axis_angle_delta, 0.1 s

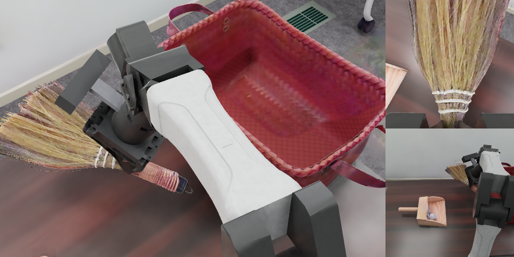R 424 144 155, 31 43 -85, 82 -57 1, 16. Camera -21 142 777, 62 -13 -78, -21 -98 0

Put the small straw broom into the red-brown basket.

position: 0.1 -0.2 -0.2; rotation: -0.51 0.72 -0.47 0.6; gripper: 0.0
